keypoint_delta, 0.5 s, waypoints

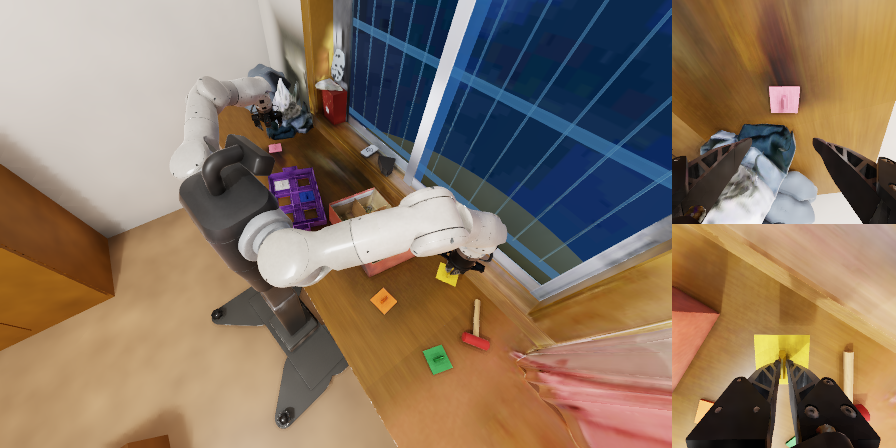R 405 819 365, 0 100 0, 88 0 -47, 8. L -347 769 1174, -9 93 36, -97 0 -24, 81. Camera 913, 0 82 58, 100 0 0

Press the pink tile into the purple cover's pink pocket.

R500500500506500497493500504 L495618502551500512454499487
